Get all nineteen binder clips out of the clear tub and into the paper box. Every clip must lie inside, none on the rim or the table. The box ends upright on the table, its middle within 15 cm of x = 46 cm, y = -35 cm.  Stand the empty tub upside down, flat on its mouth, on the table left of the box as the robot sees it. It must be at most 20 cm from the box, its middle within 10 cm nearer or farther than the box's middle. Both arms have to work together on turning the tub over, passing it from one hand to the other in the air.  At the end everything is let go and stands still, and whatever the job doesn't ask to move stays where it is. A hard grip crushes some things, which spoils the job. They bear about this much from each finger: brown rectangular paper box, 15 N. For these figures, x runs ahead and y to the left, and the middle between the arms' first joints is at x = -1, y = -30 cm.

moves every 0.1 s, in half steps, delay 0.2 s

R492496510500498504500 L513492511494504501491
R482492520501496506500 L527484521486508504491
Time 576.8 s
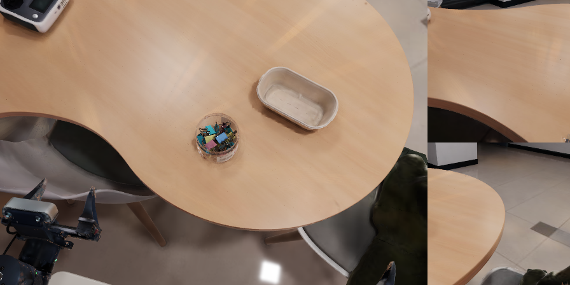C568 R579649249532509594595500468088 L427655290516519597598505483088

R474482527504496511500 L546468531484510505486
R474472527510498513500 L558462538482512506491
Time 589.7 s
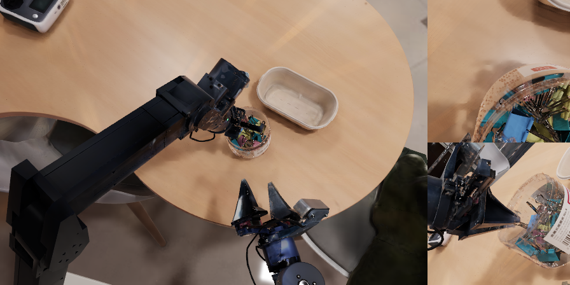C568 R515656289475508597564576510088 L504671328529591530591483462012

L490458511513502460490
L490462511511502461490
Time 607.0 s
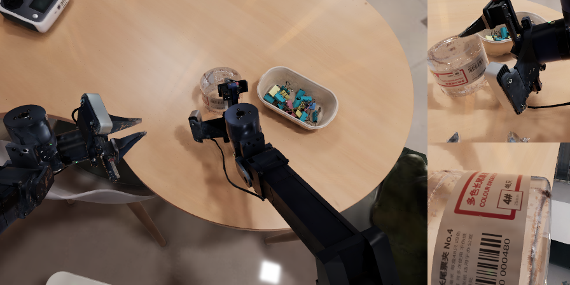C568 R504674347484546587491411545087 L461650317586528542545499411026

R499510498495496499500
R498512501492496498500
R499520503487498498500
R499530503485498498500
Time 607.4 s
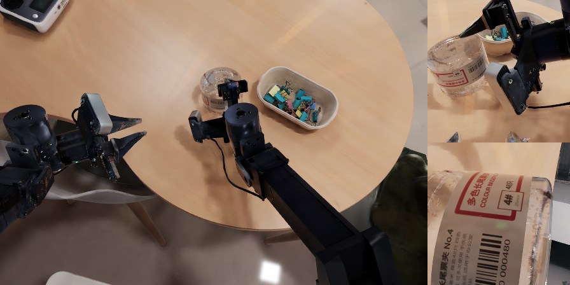C568 R504675347484547587490412546087 L461650317586528542545499411026

R501532495485498498500
R502530487487498498500
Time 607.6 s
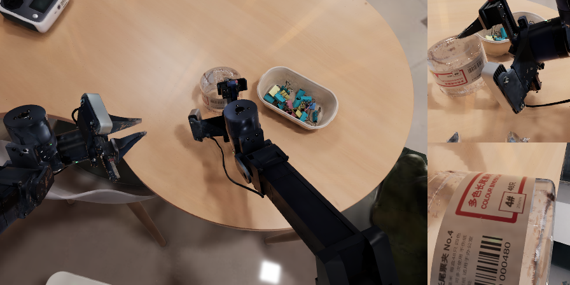C568 R504675347484549585490413548087 L461650317586528542545499411026

R503518477491498501500
R504512467
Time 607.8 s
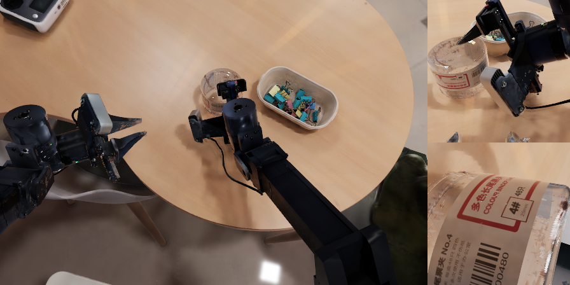C568 R504678347485553583489415552087 L461650317586528542545499411026

R504498460
R503494459
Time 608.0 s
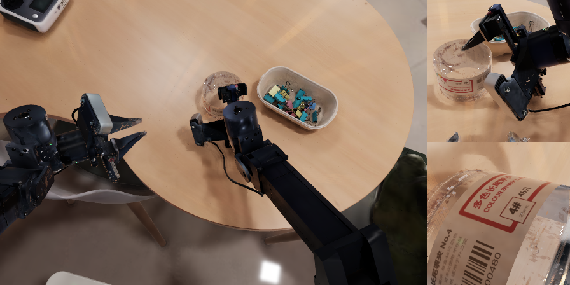C568 R505680345485555582488417554087 L461650317586528542545499411026

R505480450
R507468442
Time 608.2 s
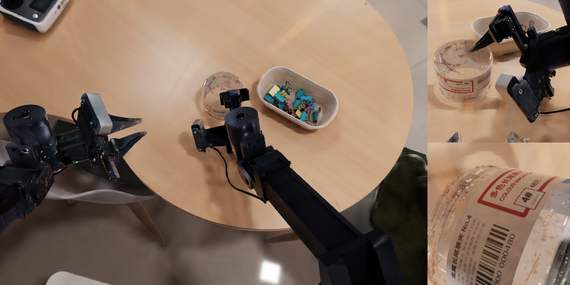C568 R506680341485556581488417555087 L461650317586528542545499411026

R509446437
R510438436
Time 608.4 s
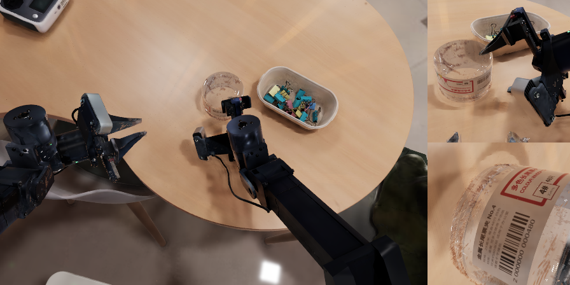C568 R507679336485557581488418556087 L461650317586528542545499411026

R511430433
R513428432
